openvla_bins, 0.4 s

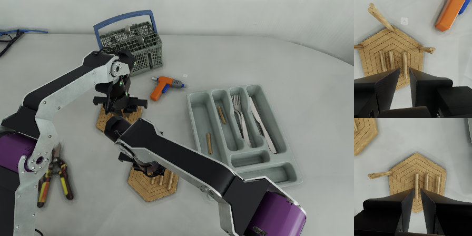R -68 156 587, 2 49 87, 98 15 -11, 16. L -181 -9 680, 0 49 87, 100 6 -3, 17. Camera 634, 0 -48 -88

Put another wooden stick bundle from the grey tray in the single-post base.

175 84 123 129 116 110 42 100 107 87 129 128 128 50
